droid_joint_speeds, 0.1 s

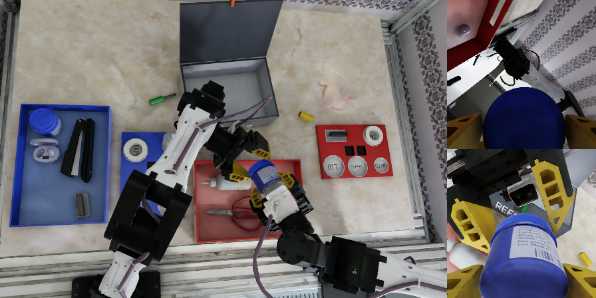R joints 71 73 47 -18 44 8, 217 -33 183, 83 25 -49, 47 -79 39, 55. L joints -25 122 92 -72 76 -33, 261 -14 164, -49 -84 -25, 52 -51 69, 60. Camera 153 202 860, 20 -19 -96, -5 -98 19

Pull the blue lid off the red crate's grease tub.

[0.02, -0.07, -0.10, 0.18, 0.05, -0.04, 0.25, 0.00, -0.08, 0.00, 0.15, -0.06, -0.04, 0.80]
